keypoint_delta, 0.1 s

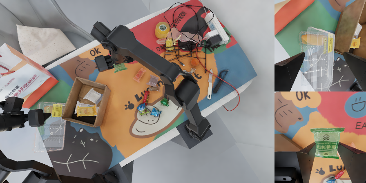R -85 637 277, -14 98 11, 92 9 38, 43. L -407 632 39, 29 92 24, 95 -31 4, 86. Camera 751, 0 98 22, 100 0 0

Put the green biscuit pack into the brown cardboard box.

R449461436485492493452491527 L500500500500500500500500500
